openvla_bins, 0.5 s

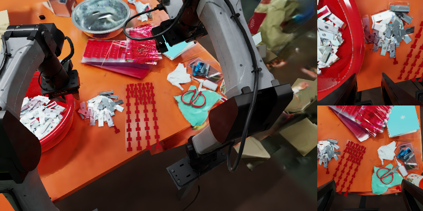R 44 -186 599, -22 14 97, 87 -41 26, 98. L -284 -25 657, 0 51 86, 96 -23 14, 38. Camera 706, 1 -54 -84

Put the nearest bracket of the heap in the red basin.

128 128 128 128 128 128 255 190 162 174 121 133 132 112
